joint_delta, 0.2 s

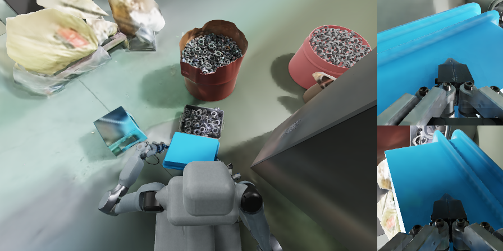R joints -115 69 23 119 99 2 2, 290 -167 223, 84 24 -49, -47 -12 -87, 0. L joints 72 -38 -19 -108 -152 12 -55, 386 214 224, 30 -48 -83, 81 -34 49, 0. Camera -2 55 1550, 40 0 -92, -2 -100 0

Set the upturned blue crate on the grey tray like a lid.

R506507511566514512554500 L364422535517484523385500
